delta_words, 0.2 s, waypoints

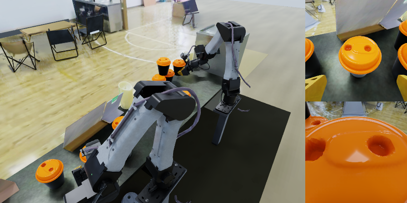R 184 598 1142, -90 44 3, 3 -1 100, 71. L -197 555 379, -46 44 77, 85 -3 52, 93. Camera 663, 0 61 79, 100 0 0

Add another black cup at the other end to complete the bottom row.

R left 6 down 5 near 2 tipnear 1 cw 1 close 3 L left 10 down 29 away 11 tipnear 1 cw 6 open 1
